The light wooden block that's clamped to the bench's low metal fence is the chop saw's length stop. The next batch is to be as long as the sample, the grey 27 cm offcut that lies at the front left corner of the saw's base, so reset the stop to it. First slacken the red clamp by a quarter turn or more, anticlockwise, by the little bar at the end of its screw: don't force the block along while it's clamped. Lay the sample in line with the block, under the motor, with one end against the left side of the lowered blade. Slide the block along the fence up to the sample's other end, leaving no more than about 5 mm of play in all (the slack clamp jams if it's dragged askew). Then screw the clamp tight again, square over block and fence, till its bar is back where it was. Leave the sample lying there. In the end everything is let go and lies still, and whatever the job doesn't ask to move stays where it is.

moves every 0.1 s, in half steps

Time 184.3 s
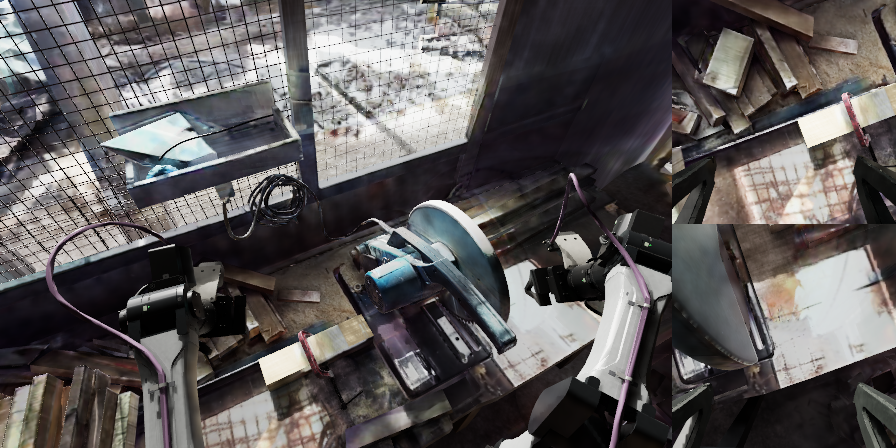C545 R605655354494588547599501511089 L438654338496588548600499509090

L524518496493510505460
L548536491486522507460
L554540489484524508460
L554542485483526512474
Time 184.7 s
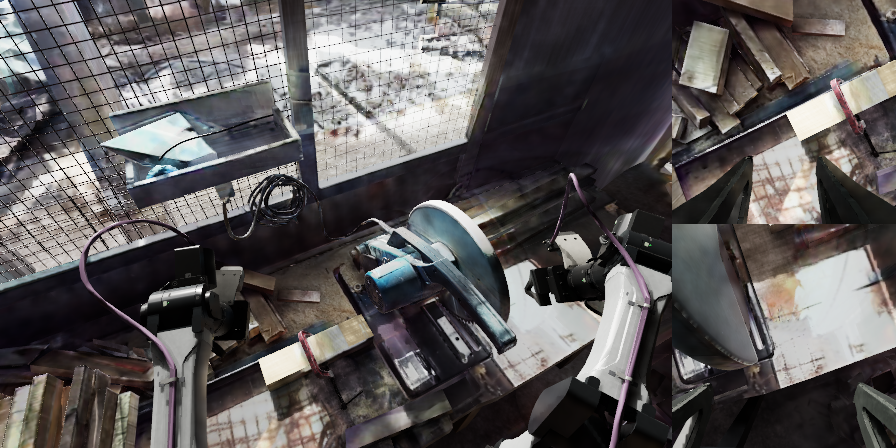C545 R605655354494588547599501511089 L446659338500591543600501498034

L555542481482526515484
L548540481484524514500
L548540481484526514500
L550544480482526515500
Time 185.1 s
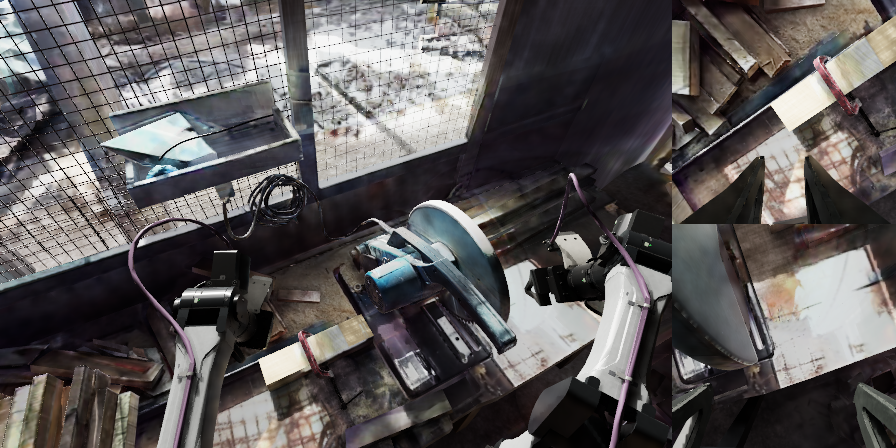C545 R605655354494588547599501511089 L456666336500594534598506482025

L545540482483522512500
L549544483481524513500
L550550484479526514500
L543546485479522514500
